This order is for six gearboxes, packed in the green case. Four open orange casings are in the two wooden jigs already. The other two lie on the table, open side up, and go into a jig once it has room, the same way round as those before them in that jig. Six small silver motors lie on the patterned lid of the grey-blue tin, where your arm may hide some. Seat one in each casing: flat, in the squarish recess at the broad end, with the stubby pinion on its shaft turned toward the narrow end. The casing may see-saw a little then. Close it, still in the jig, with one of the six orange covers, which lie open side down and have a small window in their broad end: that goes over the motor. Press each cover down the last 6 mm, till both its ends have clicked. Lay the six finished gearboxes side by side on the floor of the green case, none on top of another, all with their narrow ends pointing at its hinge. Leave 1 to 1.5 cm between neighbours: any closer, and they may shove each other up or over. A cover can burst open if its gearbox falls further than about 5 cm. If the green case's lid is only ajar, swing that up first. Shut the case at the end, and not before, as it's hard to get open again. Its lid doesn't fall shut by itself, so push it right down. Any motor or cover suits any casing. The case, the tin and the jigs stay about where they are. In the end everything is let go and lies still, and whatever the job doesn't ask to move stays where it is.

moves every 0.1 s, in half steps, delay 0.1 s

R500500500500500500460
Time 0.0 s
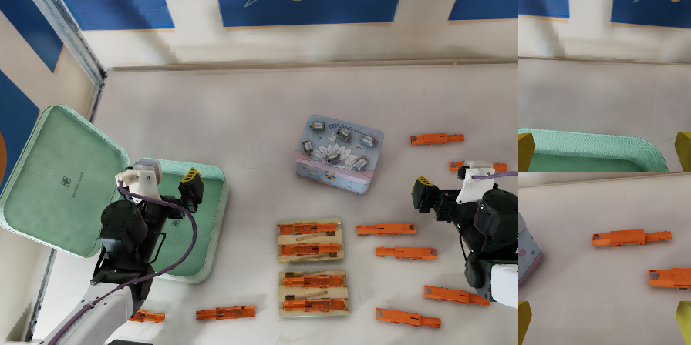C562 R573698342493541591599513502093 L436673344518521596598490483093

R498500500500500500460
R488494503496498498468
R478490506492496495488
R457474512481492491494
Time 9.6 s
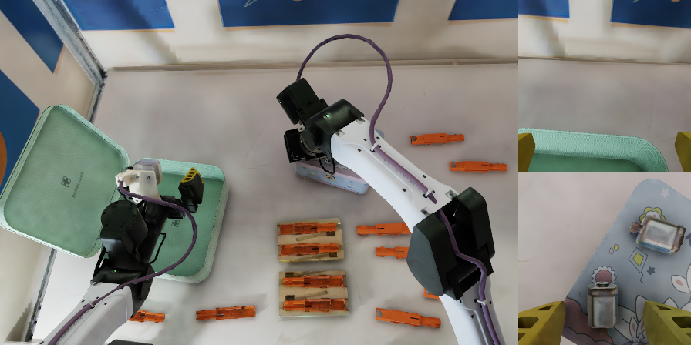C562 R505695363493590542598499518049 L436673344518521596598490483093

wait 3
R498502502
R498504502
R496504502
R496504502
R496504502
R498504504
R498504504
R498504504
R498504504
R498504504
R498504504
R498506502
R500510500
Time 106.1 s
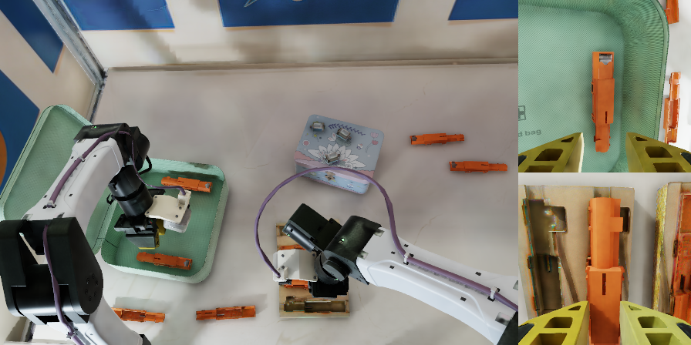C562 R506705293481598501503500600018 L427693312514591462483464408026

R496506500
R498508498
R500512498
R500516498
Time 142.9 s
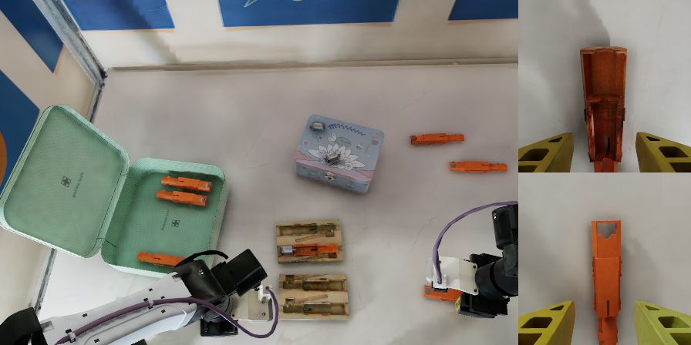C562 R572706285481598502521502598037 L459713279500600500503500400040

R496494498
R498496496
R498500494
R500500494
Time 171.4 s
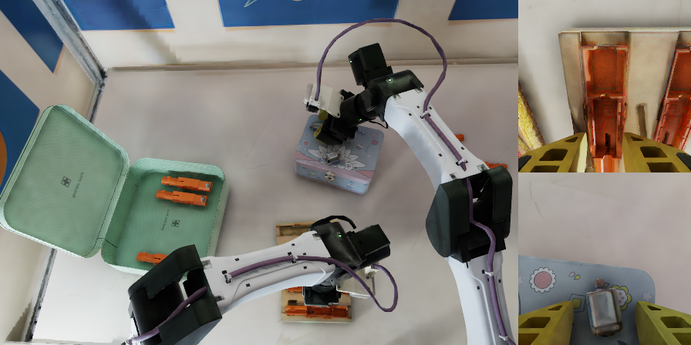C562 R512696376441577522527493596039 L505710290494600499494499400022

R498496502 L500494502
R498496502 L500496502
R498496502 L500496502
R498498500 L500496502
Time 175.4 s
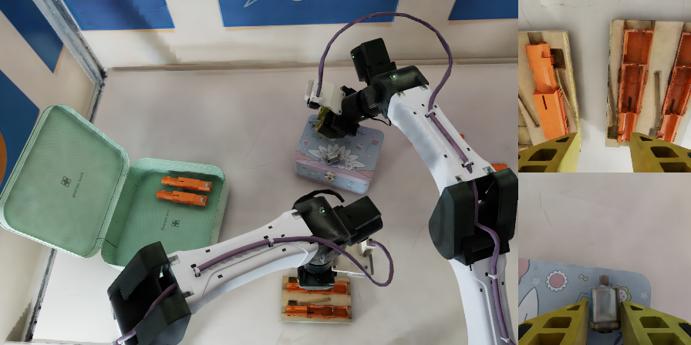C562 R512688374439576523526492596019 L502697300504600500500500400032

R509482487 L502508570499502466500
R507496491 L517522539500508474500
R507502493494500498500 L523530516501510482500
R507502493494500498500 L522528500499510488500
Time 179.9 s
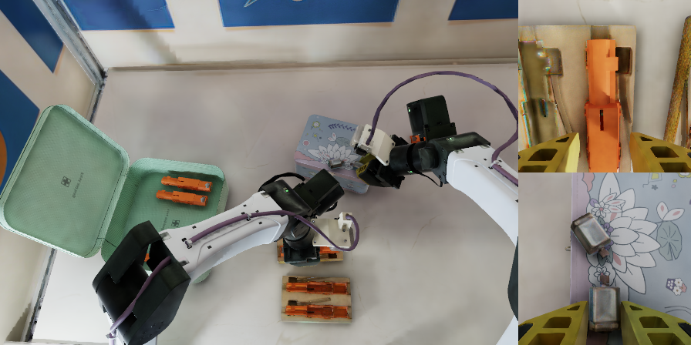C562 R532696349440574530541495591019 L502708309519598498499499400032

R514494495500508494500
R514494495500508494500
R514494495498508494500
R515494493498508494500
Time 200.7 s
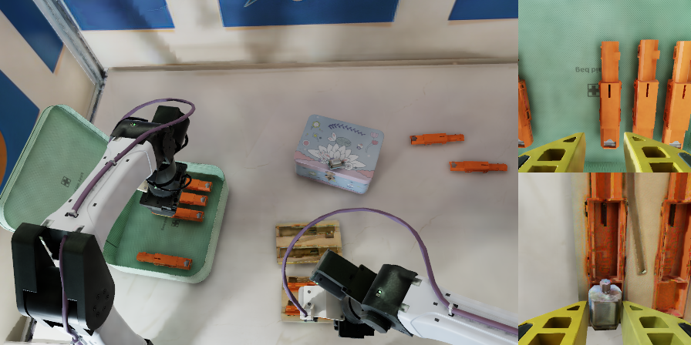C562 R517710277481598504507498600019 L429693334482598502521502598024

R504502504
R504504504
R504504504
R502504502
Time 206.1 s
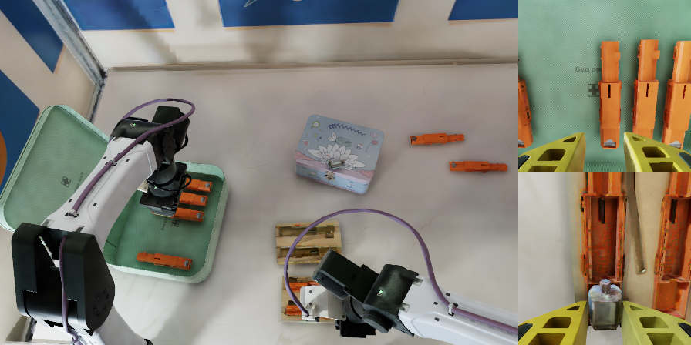C562 R517710278480598504507497600019 L429694334482598502521502598024

hold
R500502500500502500514
R502502500500502500513
R500500500500502500509
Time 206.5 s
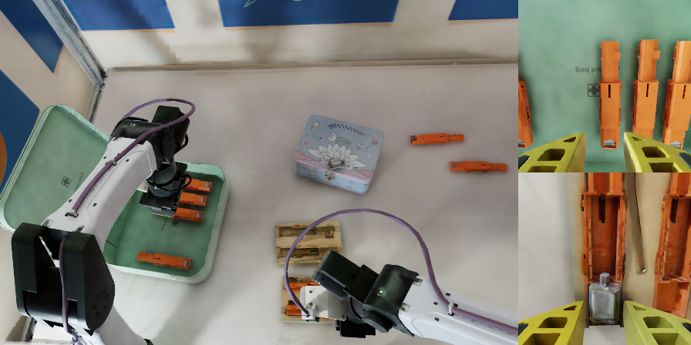C562 R517711278481598504507497600031 L429694334482598502521502598024

hold
hold
hold
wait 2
R504488498
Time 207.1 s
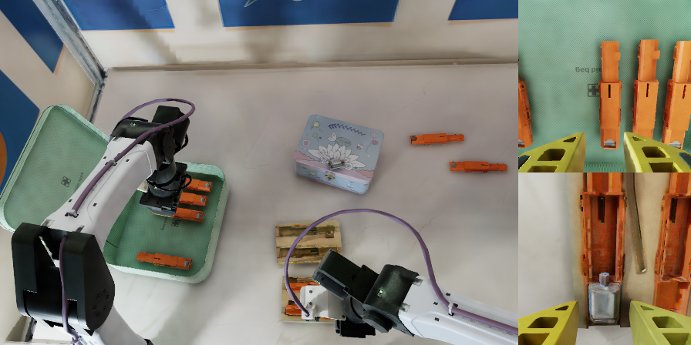C562 R517711278481598504507497600031 L429694334482598502521502598024

R506478498500500498500
R506452498498500496500
R506426498
R511422507498510498516
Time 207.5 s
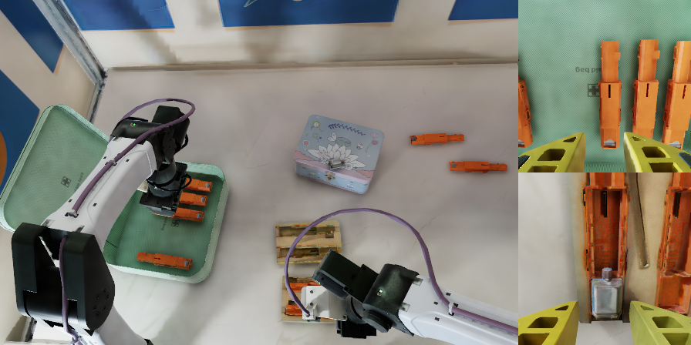C562 R518708277483598503508499600031 L429694334482598502521502598024

R517434515498518500516
R549460536492546497509
R573476558487572493500
R595478585485604493500
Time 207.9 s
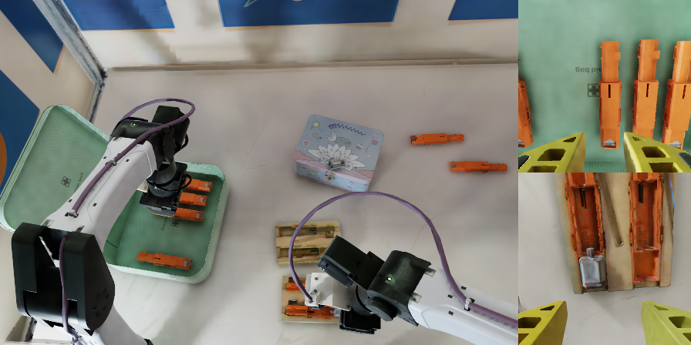C562 R524703283485599503527501596047 L429694334482598502521502598024

R602478598483622491500
R611482607483634489500
R617490609483640487500
R621494605485644485500
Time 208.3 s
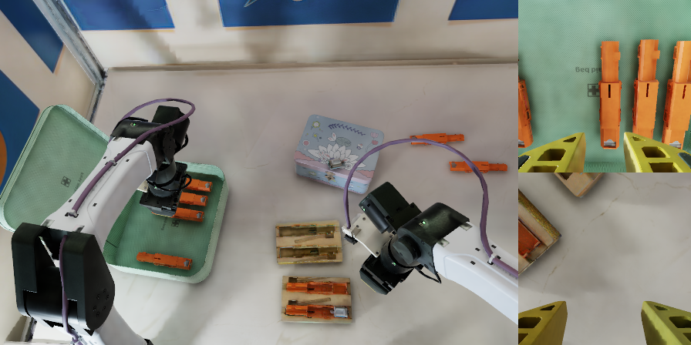C562 R540701300490599503582506557047 L429694334482598502521502598024

R623492606489646483500
R625492608493648483500
R627492608494650480500
R631494606496650480500
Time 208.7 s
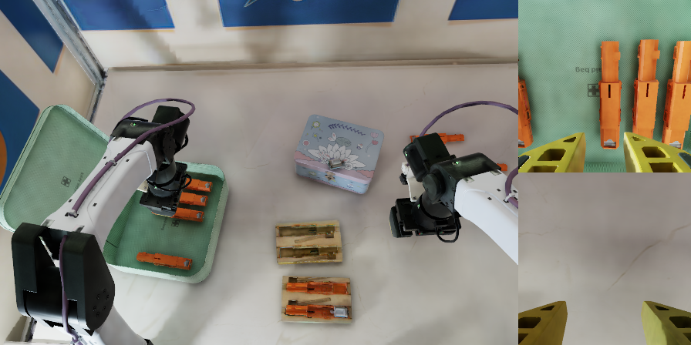C562 R559702320498600503599502484047 L429694334482598502521502598024

R631496606498652478500
R633496602502652478500
R632496598504654478500
R625496588504646478500
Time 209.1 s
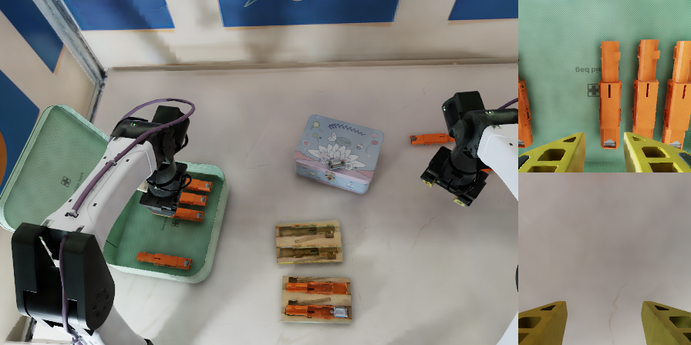C562 R578702341507600503561498420047 L429694334482598502521502598024

R621498581506640477500
R597504552502614480500
R574510528499590484500
R546518500493558489500
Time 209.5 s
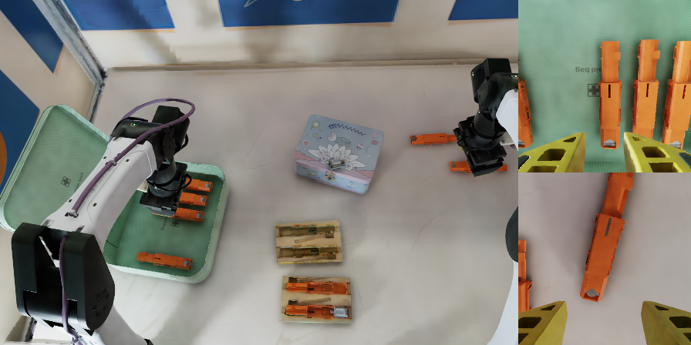C562 R593703357515599503504503400047 L429694334482598502521502598024

R531522489491534491500
R521518482489518491500
R519512484489510491500
R519512484489506493500
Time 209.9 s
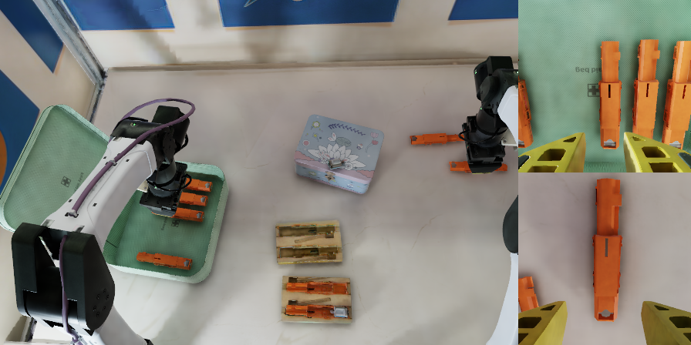C562 R595704357516599501490503401047 L429694334482598502521502598024

R517510485489504493500
R517510485489502493500
R517508485489502493500
R515506487492502495500
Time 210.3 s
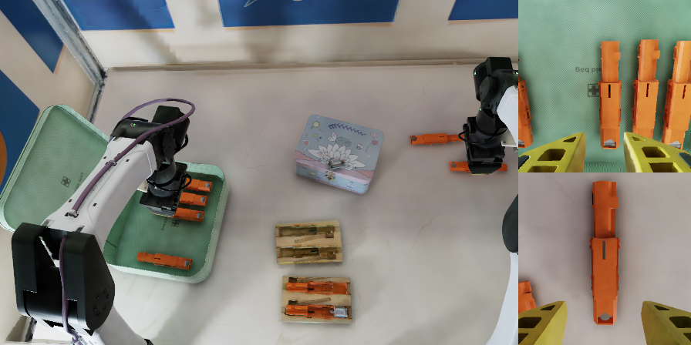C562 R595706357518598499489501401047 L429694334482598502521502598024

R511502491496502496500
R508496497
R504494500
R500496502
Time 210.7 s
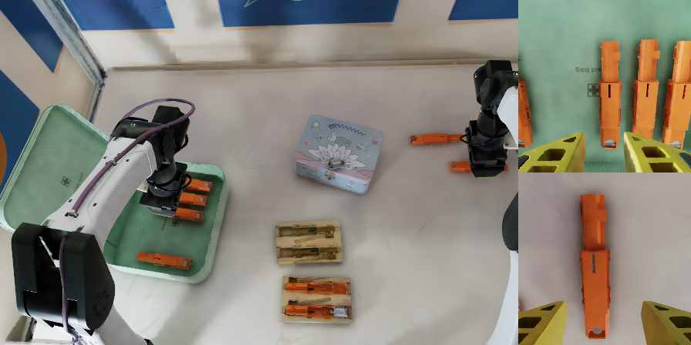C562 R597706355519598496488499401047 L429694334482598502521502598024

R498496502
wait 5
R500502504500498500500
R504506506
R509514509500496500500
R511524509
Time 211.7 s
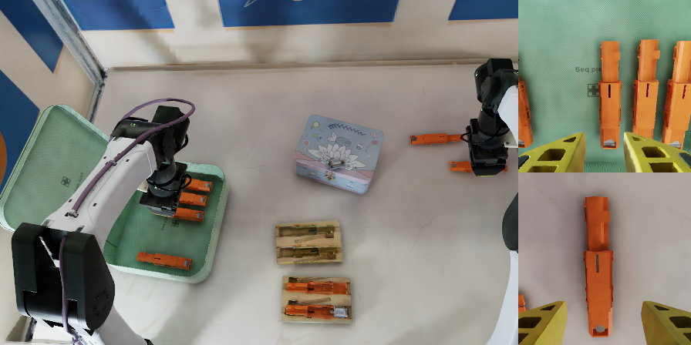C562 R597705356520598498488500401047 L429694334482598502521502598024

R510532505
R506534505
R505532508
R503534508502494500500
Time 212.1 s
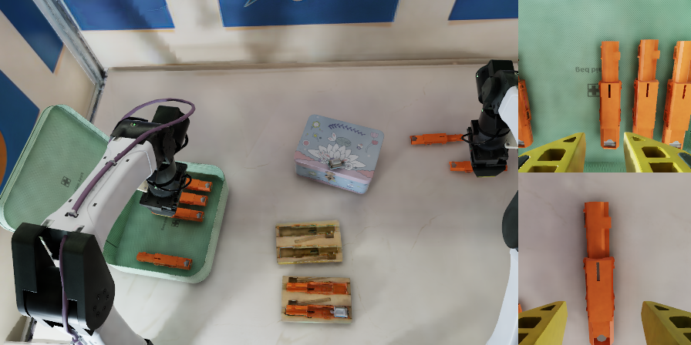C562 R598707356520598497488499401047 L429694334482598502521502598024

R502536504
R502538502
R502530502
R502526504
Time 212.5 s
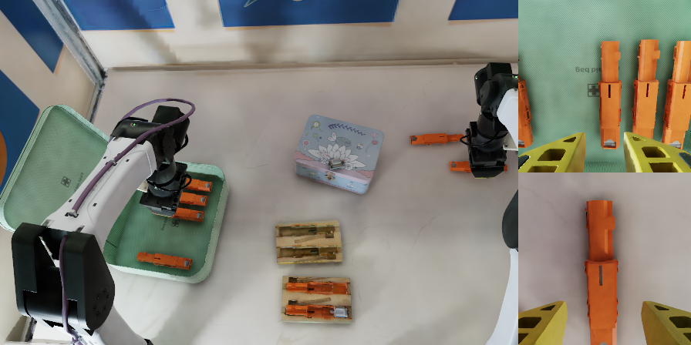C562 R598709357520598498488500401047 L429694334482598502521502598024

R502524500
R502524500
R502524498
R502524498
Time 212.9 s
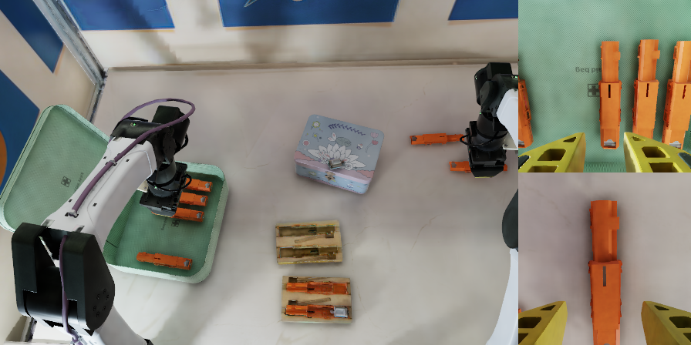C562 R598710357520598498488501401047 L429694334482598502521502598024

R502520498
R500512502
R500506502
R498504500
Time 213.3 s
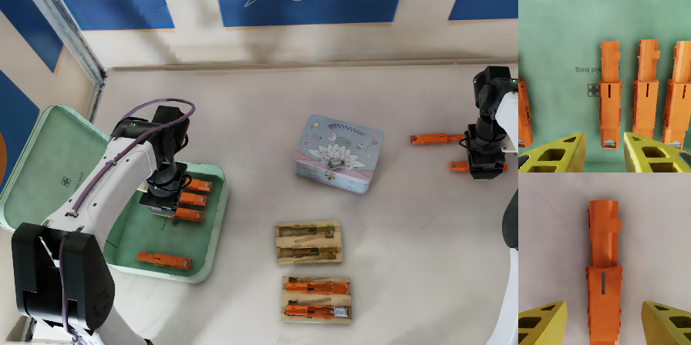C562 R599712357520598498490500400047 L429694334482598502521502598024

hold
hold
hold
hold
R498500498498500500462
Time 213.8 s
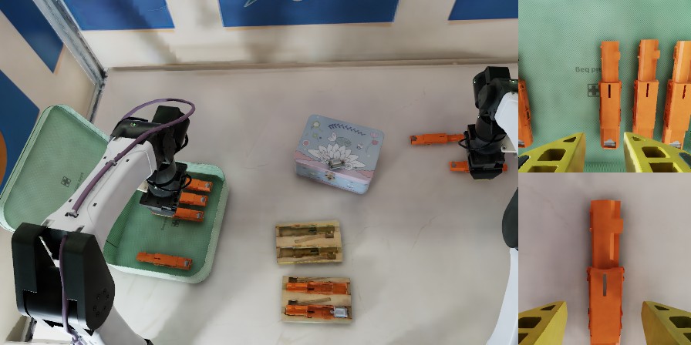C562 R599712357520598498490500400047 L429694334482598502521502598024

R500500500498500500462
R500500500498500500481
R498498500500500500492
R500500500500500500492
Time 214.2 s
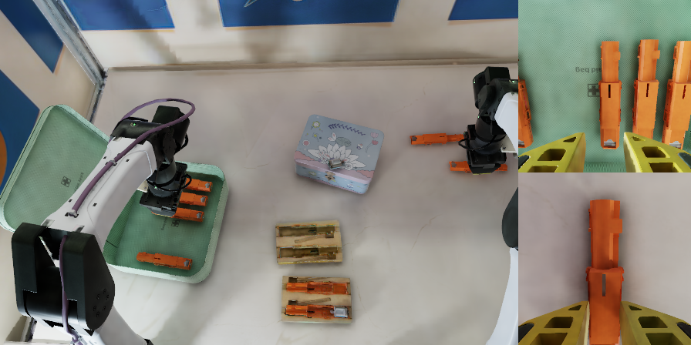C562 R599712357520598498490500400018 L429694334482598502521502598024

R500500500500500500492
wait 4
R500498500
hold
R500476500
R500454500
R496440496498498500490
R493432493498496500490
R474450472494478502490
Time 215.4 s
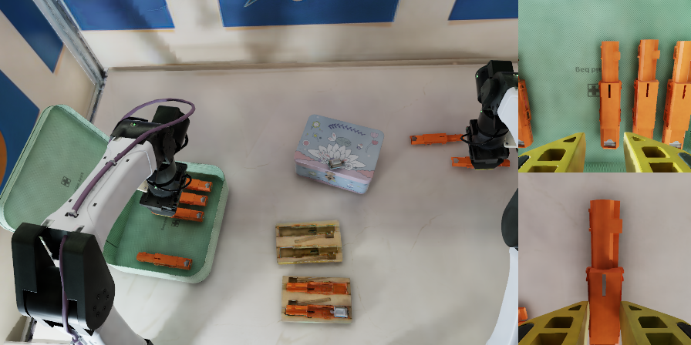C562 R599707358520598498490500400018 L429694334482598502521502598024

R456466455490460505490
R424470430489430509490
R394450426493404515490
R372432428504384522490
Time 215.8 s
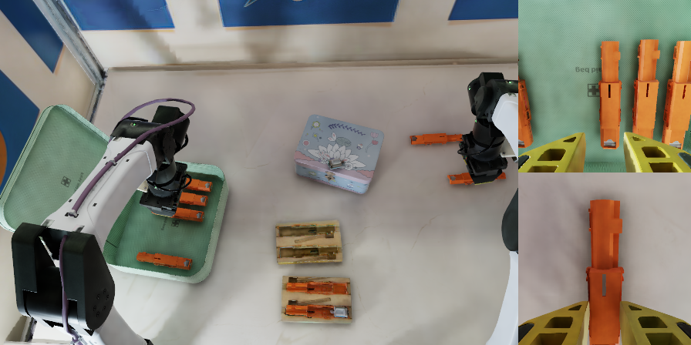C562 R589710343517598487523483404018 L429694334482598502521502598024

R362432433508372527490
R360444427508366529490
R357456423508362529490
R355462421509360531490
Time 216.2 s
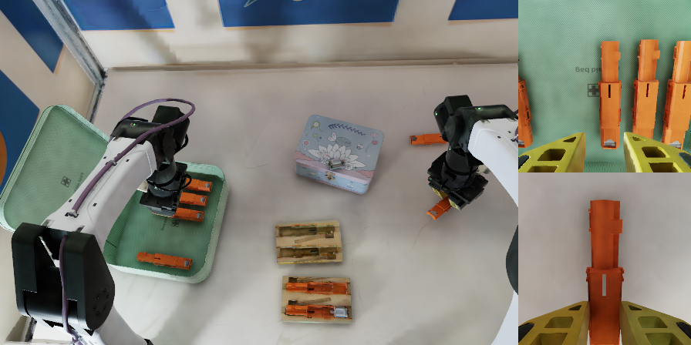C562 R568705326512599491579485440018 L429694334482598502521502598024

R355462419511360531490
R355462417513360533490
R355464413515362533490
R354466411515362535490
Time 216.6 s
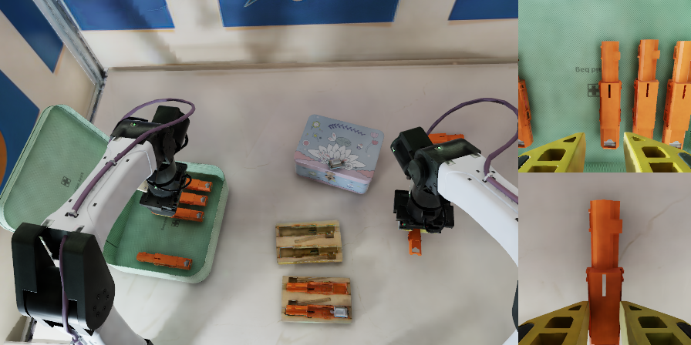C562 R548703310505600495600495507018 L429694334482598502521502598024

R354468409515362535490
R352470408517364535490
R352470406519364535490
R356470405521368534490
